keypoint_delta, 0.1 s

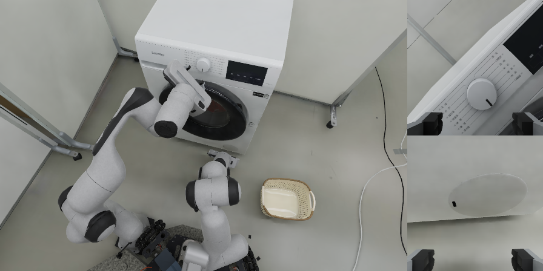R 140 1330 527, 19 83 52, 94 0 -35, 72. L -33 612 562, 28 22 94, 64 69 -35, 66. Camera 1444, 0 89 45, 100 0 0

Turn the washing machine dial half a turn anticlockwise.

R500500500496500502504500498 L501502502503503500497497503
